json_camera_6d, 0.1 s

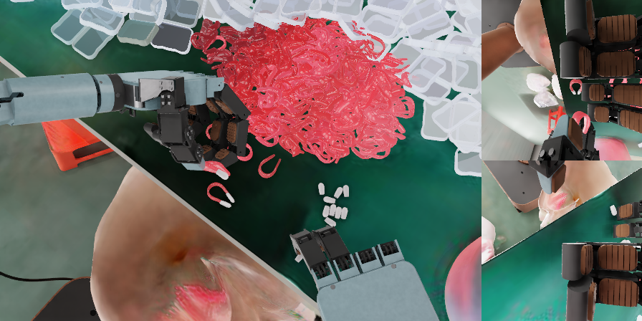R 99 170 726, -4 41 91, -12 90 -41, 88, tips -74 -61 116, -102 -166 116, -74 -172 114, -14 -82 62, 5 -92 53. L -36 6 729, 13 97 20, 55 -24 80, 17, tips -67 82 99, -72 115 108, -45 112 101, -12 82 61, 8 92 52. Camera 756, 1 -33 -94
{"right": {"position": [0.099, 0.170, 0.726], "rotation": [0.992, 0.126, -0.008, -0.118, 0.904, -0.411], "gripper": 0.088, "thumb": [-0.074, -0.061, 0.116], "index": [-0.102, -0.166, 0.116], "middle": [-0.074, -0.172, 0.114], "ring": [-0.014, -0.082, 0.062], "little": [0.005, -0.092, 0.053]}, "left": {"position": [-0.036, 0.006, 0.729], "rotation": [-0.823, -0.005, 0.568, 0.553, -0.237, 0.799], "gripper": 0.017, "thumb": [-0.067, 0.082, 0.099], "index": [-0.072, 0.115, 0.108], "middle": [-0.045, 0.112, 0.101], "ring": [-0.012, 0.082, 0.061], "little": [0.008, 0.092, 0.052]}}

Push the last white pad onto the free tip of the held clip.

{"right": {"position": [0.102, 0.177, 0.724], "rotation": [0.992, 0.125, -0.010, -0.118, 0.902, -0.415], "gripper": 0.087, "thumb": [-0.074, -0.062, 0.116], "index": [-0.102, -0.166, 0.116], "middle": [-0.075, -0.173, 0.114], "ring": [-0.014, -0.082, 0.062], "little": [0.005, -0.092, 0.053]}, "left": {"position": [-0.036, 0.005, 0.729], "rotation": [-0.823, -0.004, 0.568, 0.552, -0.237, 0.799], "gripper": 0.015, "thumb": [-0.068, 0.082, 0.099], "index": [-0.072, 0.115, 0.108], "middle": [-0.044, 0.111, 0.100], "ring": [-0.012, 0.082, 0.061], "little": [0.008, 0.092, 0.053]}}
